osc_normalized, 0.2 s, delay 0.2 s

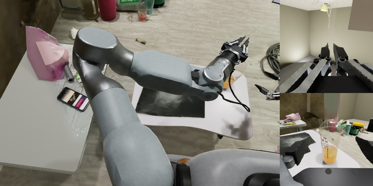R 517 -285 178, 58 81 -6, 82 -58 0, 92. L 550 -127 370, 82 -56 -7, 56 83 -3, 10. Camera -34 232 923, 47 1 -88, 12 -99 5

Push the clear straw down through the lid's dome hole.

[0.000, 0.000, 0.000, 0.000, 0.000, 0.000, -1.00, 0.037, -0.093, -0.005, -0.024, -0.055, -0.006, 0.92]
